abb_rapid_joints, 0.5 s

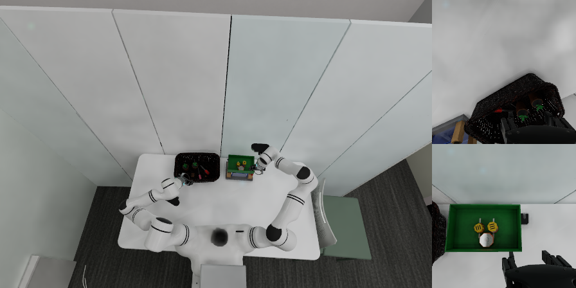R joints 81 62 11 78 -78 53 47, 432 -225 187, 23 0 -97, 0 -100 0, 51. L joints -27 -82 -66 -126 -40 88 -32, 355 199 188, 47 -10 -87, 44 89 14, 55. Camera -141 22 1462, 50 1 -86, 3 -100 1
T_ROB_R: MoveAbsJ [81.1,62.4,11.0,77.8,-78.5,53.2,47.0], vmax, fine, tool0;
T_ROB_R: g_MoveTo 51.0;
T_ROB_L: MoveAbsJ [-26.8,-82.3,-66.2,-126.1,-39.7,87.8,-32.2], vmax, fine, tool0;
T_ROB_L: g_MoveTo 55.1;

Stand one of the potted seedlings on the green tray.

T_ROB_R: MoveAbsJ [72.3,60.8,10.0,77.4,-79.4,48.0,40.6], vmax, fine, tool0;
T_ROB_R: g_MoveTo 51.6;
T_ROB_L: MoveAbsJ [-31.1,-89.3,-63.2,-124.5,-28.7,93.1,-41.4], vmax, fine, tool0;
T_ROB_L: g_MoveTo 55.8;
